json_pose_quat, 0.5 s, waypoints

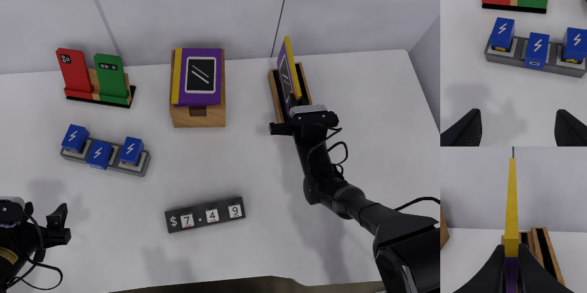R 471 -229 123, 98 6 -19, 6 -100 -1, 8. L 251 277 165, 71 -7 -70, -11 -99 -1, 57. Camera 100 -34 799, 37 -3 -93, -7 -100 0
{"right": {"position": [0.471, -0.229, 0.123], "rotation": [0.022, -0.770, -0.019, -0.637], "gripper": 0.008}, "left": {"position": [0.251, 0.277, 0.165], "rotation": [0.017, 0.921, -0.050, 0.387], "gripper": 0.057}}

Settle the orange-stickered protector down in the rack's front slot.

{"right": {"position": [0.466, -0.226, 0.116], "rotation": [0.024, -0.771, -0.024, -0.636], "gripper": 0.000}}
